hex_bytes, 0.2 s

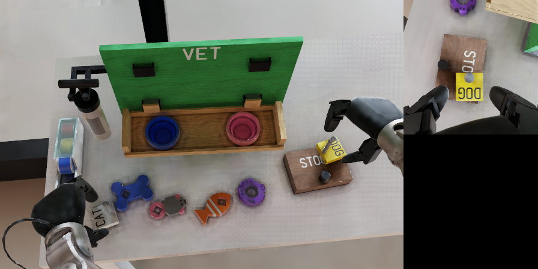R 250 702 324, -37 92 -13, -35 -1 94, 52, tips -14 51 130, -16 112 127, -47 42 59. L -184 730 199, 34 93 14, -37 0 93, 52, tips 10 53 126, 11 114 134, 45 42 55. Camera 776, 0 90 44, 100 0 0

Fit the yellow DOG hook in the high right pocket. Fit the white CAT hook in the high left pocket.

7FC80085E7F080881D63E80080080080080080080080080080780685A800800800650800800800800800800800800800
